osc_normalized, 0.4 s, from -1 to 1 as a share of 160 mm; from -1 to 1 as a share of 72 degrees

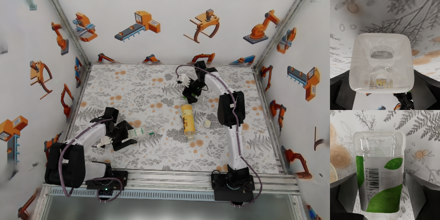R 484 -123 19, 10 47 -88, 97 -26 -3, 77. L 216 203 30, 12 -30 -95, 92 38 -1, 78. Camera -135 6 942, 49 2 -87, 3 -100 -1

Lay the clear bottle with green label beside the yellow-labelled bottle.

[-0.004, 0.002, -0.003, 0.000, 0.000, 0.000, -0.61, 0.003, -0.001, -0.003, 0.000, 0.000, 0.000, -0.61]
